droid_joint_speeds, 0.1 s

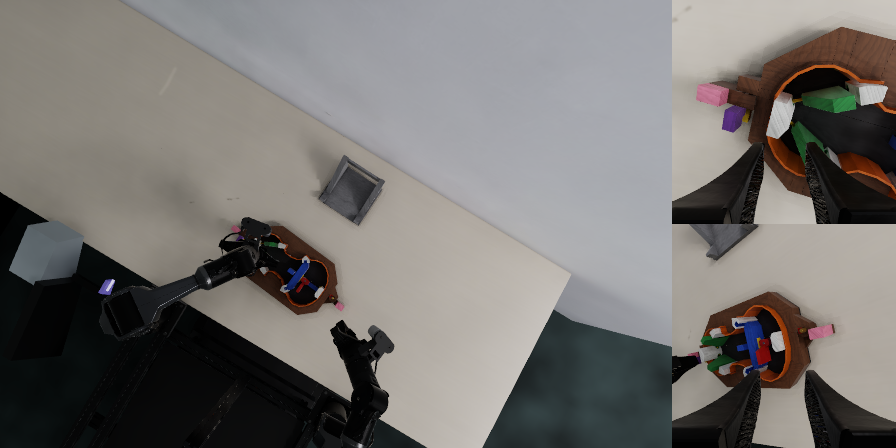R joints 3 68 -48 32 56 12, 252 -189 197, 34 47 -82, -30 -77 -56, 32. L joints -34 104 -72 9 63 -47, 300 141 103, 9 14 -99, 15 -98 -13, 32. Camera 399 -84 1314, 7 5 -100, 50 -86 -1

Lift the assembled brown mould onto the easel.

[0.00, 0.21, -0.02, -0.01, -0.04, 0.60, 0.68, 0.10, 0.00, -0.01, -0.02, 0.02, 0.83, 0.68]
